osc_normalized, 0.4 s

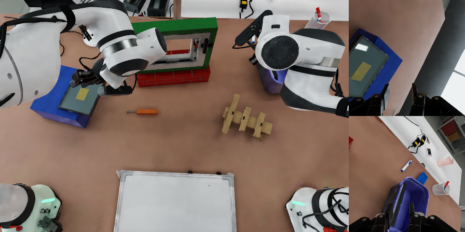R 524 -321 313, 65 -29 -70, 40 -65 65, 32. L 378 331 279, -10 85 -52, -44 44 79, 40. Camera 0 2 927, 38 0 -93, 1 -100 1

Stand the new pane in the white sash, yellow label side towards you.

[-0.128, 0.215, -0.030, -0.156, -0.270, 0.297, 0.29, 0.012, -0.173, -0.280, 0.316, 0.179, -0.257, 0.11]
